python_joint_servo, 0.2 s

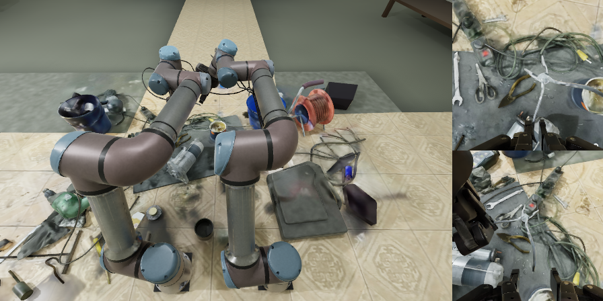R joints 95 -59 56 -98 -65 113, 732 101 332, 13 42 -90, 96 -27 1, 40. L joints 78 -71 73 -100 -87 -202, 680 208 303, 12 3 -99, 19 -98 0, 10. Camera -124 -8 948, 63 -1 -77, -1 -100 0
right.servo_j([1.656, -1.026, 0.980, -1.714, -1.138, 1.979])
right.gripper.move(0.040)
left.servo_j([1.356, -1.232, 1.282, -1.745, -1.514, -3.532])
left.gripper.move(0.010)

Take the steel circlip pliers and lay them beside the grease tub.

right.servo_j([1.666, -1.018, 0.973, -1.717, -1.137, 2.004])
right.gripper.move(0.041)
left.gripper.move(0.000)
